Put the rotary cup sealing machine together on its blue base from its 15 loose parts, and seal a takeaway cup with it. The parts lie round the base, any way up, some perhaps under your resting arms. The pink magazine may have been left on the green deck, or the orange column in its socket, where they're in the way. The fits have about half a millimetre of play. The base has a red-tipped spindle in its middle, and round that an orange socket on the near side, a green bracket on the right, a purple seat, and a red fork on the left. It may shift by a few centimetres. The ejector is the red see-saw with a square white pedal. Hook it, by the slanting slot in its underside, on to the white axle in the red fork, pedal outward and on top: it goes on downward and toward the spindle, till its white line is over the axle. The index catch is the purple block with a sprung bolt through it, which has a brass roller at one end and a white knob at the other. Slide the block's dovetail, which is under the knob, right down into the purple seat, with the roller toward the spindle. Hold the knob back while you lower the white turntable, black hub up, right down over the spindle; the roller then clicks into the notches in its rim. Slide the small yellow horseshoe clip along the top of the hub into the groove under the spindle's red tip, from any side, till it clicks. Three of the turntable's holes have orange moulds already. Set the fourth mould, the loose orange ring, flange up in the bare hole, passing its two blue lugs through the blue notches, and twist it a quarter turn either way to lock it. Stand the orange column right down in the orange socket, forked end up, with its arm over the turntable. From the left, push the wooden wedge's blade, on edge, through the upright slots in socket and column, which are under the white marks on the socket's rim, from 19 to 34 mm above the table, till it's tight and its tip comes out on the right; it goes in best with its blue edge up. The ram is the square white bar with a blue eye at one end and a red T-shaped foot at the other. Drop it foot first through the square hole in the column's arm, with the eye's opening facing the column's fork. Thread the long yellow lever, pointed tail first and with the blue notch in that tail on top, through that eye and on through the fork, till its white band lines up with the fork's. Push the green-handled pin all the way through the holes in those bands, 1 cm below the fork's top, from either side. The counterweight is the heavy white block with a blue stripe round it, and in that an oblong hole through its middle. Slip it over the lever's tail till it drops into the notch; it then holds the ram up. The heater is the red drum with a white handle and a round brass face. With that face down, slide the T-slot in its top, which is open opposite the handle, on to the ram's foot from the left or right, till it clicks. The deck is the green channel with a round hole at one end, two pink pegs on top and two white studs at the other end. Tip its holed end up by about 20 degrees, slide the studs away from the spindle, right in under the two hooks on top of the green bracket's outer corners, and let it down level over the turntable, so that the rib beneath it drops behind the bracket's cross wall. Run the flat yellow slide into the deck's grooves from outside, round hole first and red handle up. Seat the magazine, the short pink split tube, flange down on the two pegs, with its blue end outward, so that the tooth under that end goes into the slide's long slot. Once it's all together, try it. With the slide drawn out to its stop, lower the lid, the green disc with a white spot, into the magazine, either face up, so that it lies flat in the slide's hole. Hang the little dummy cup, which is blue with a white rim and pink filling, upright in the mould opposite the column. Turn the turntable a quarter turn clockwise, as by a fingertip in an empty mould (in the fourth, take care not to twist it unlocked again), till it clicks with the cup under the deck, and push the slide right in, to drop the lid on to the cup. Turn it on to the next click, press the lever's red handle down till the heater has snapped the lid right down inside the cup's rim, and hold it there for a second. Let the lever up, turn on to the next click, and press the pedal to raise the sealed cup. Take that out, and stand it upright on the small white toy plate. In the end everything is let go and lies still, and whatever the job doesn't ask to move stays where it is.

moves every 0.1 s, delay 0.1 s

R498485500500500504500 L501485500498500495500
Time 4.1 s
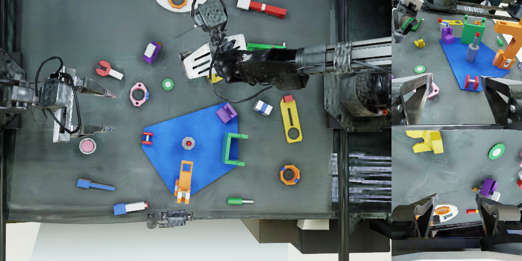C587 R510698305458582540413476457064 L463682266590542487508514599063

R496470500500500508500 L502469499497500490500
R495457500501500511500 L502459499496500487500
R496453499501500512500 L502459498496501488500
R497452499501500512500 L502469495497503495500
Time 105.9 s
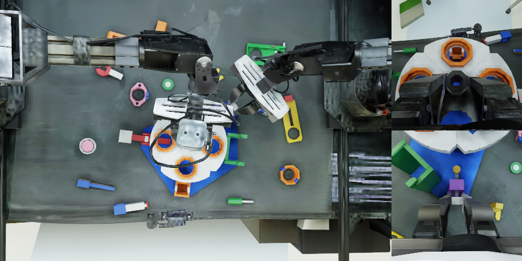C587 R533696268462587470439500579017 L507677247489571430599501486026

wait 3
L500501500
L500502500
L499503500
L499504500
L499504500
L500504500
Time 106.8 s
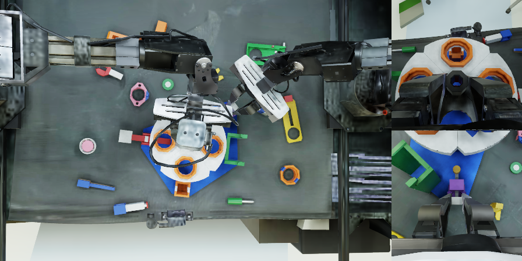C587 R533696268462587470439500579017 L507679247489571430599501486026

L500504500
L500505499
L500504499
L500504499
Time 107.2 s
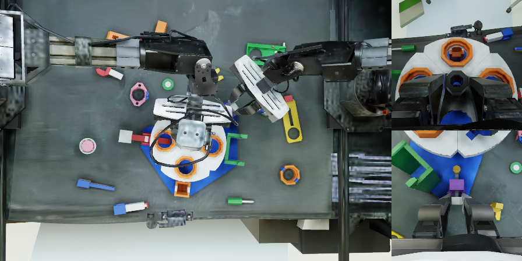C587 R533696268462587470439500579017 L507680247490571430599501486026

L500505500
L500506500
L500507500
L500508500
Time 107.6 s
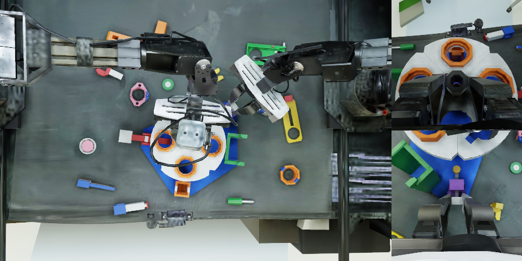C587 R533696268462587470439500579017 L507682247490571430599501486026

L500508499
L501506500
L500504500
hold
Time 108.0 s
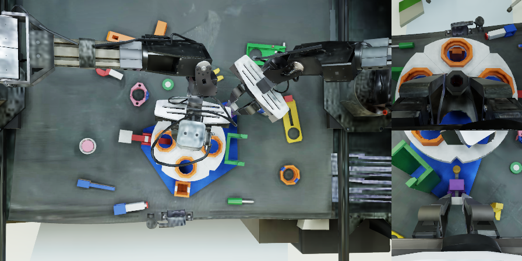C587 R533696268462587470439500579017 L507684247490571430599501486026

hold
hold
R502500502 L500504500
R505500504 L500508500
R507500505 L500511500
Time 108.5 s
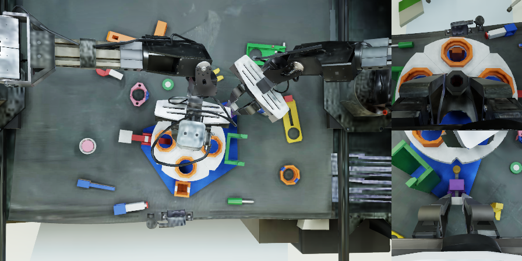C587 R533696268462587470439500579017 L507685247490571430599501486026

R508500507 L500511500
R507500506 L500509500
R505501505 L500507500
R504501503 L500507500
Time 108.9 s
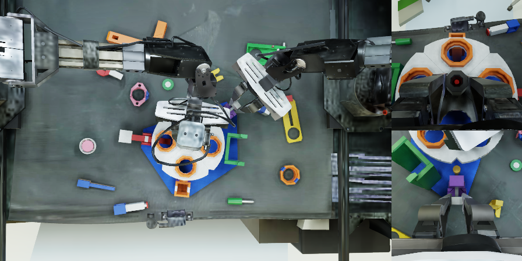C587 R535696269462587470438501579017 L507688247490571430599501486026

R503501503 L500506500
R503500503 L500507500
R503500503 L500508500
R503500503 L500506500
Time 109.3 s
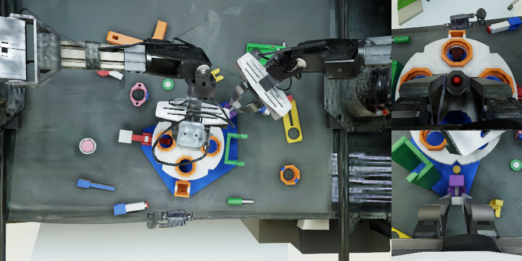C587 R535696269462587470438501579017 L507690247490571430599501486026

R503500503 L500507500
R503501503 L500507500
R503501503 L500507500
R503501503 L500504500
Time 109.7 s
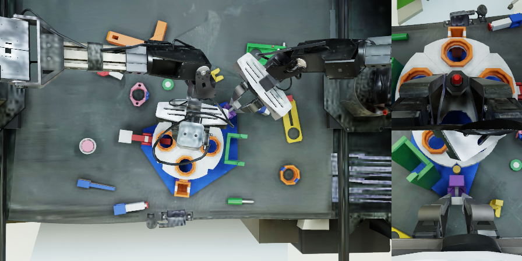C587 R535696269462587470438501579017 L507693247489571430599501486026

R503501503 L499503500
R503501503 L499503500
R502501502 L499503500
R502501502 L500503500
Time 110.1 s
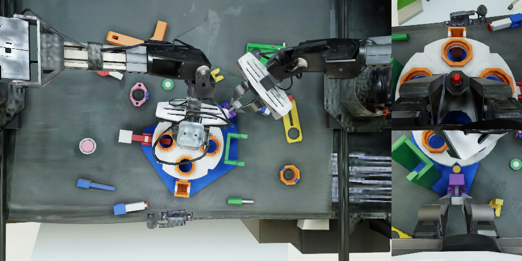C587 R535696269462587470438500579017 L507693247490570430599501486026

R501501501 L499503500
L500503501
L499503501
L499503500
L500504501
L500503501
L499503500
L500503501
R499500500 L500502501
R497500498 L500500501
R496500497
R494500495
R494500496
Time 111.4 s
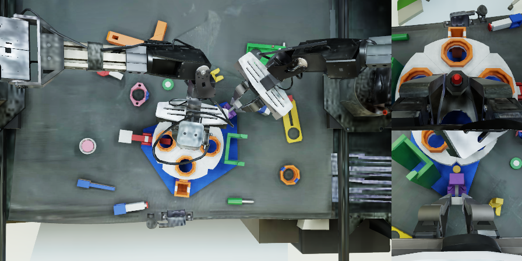C587 R535696269462587470439501579017 L507693247490570430599501486026

R495499496
R497499498
R497500498
R497499497
R497500498
R497499497
R497500498
R497499498
R497500498
R497499498
R497500498
R497499498
R497500498
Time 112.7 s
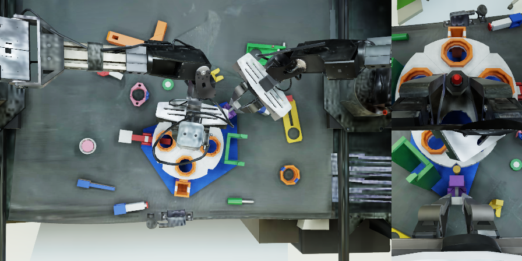C587 R535696269462587470439501579017 L507693247489571430599501486026

R497500497500500500522 L500500500500500500514
R497500498500500500522 L500501500500500500514
R497499498500500501518 L500501500500500500512
R497498497
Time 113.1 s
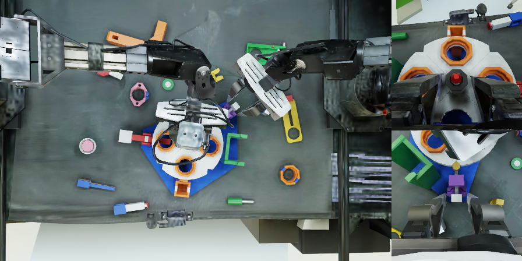C587 R535697269462588470439501579036 L507693247489571430599501486038

R497498497 L501498499
R497498497 L501498499
R498498497 L501498499
R498498497 L501498499
R498498497 L501498499
R498498497 L501498499
R498498497
R498498497
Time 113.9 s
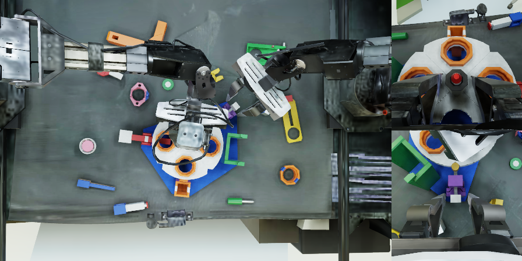C587 R534696269462588470440501580037 L507693247489571430599501486038

R499499497
R498498497
R499499499
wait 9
R505487505 L501489511
R512474510 L502478522
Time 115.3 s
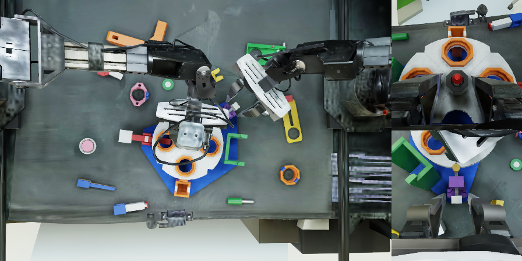C587 R534696269462587470439500579037 L507693247489571430599501486038

R513472513 L499470529502498501500
R511477515 L497465532504495502500
R502490517500503499500 L489462523507492505500
R495499520500505499500 L481461515509490507500
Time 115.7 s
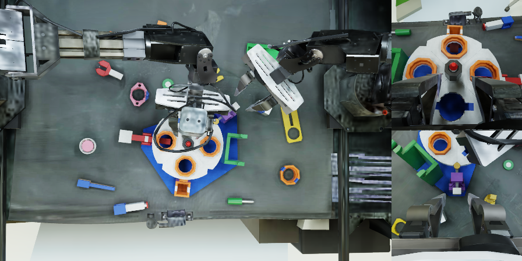C587 R538687272461587470438500579037 L506684255488572432599508491038

R487509527500508499500 L476466510510490508500
R483516532499509499500 L472473507510490508500
R484516531499509499500 L475479505508491507500
R483517532500509500500 L474481504508491507500
